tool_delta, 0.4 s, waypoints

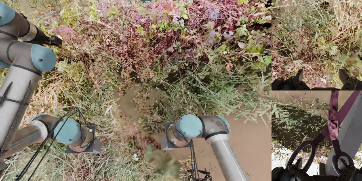R 434 1126 13, -7 -17 98, -95 31 -1, 88. L -424 533 549, -4 88 46, -100 -2 -6, 88. Camera 1624, 0 87 49, 100 -1 0

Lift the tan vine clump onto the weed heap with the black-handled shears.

R498499500500500500496 L500500500500500500501
